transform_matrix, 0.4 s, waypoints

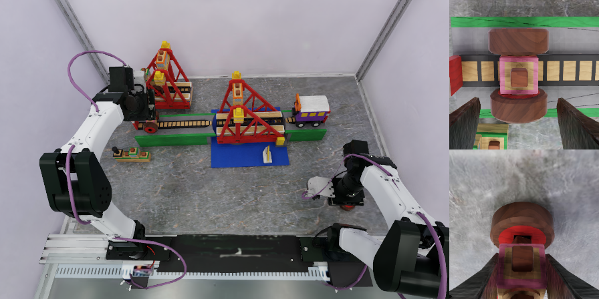R 149 -369 50, -2 -3 -100, 100 -2 -1, 31. L 424 311 149, 62 1 -79, 2 -100 1, 55. Camera -110 4 850, 49 3 -87, 1 -100 -3
right matrix: 0.020 1.000 -0.015 0.149 0.999 -0.020 -0.026 -0.369 -0.027 -0.015 -1.000 0.050; gripper: 0.031
left matrix: 0.785 0.023 0.619 0.424 0.023 -1.000 0.007 0.311 0.619 0.009 -0.785 0.149; gripper: 0.055

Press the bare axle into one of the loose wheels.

right matrix: 0.029 1.000 0.002 0.152 0.999 -0.029 -0.017 -0.369 -0.017 0.002 -1.000 0.060; gripper: 0.017
left matrix: 0.784 0.023 0.620 0.424 0.024 -1.000 0.007 0.311 0.620 0.009 -0.784 0.149
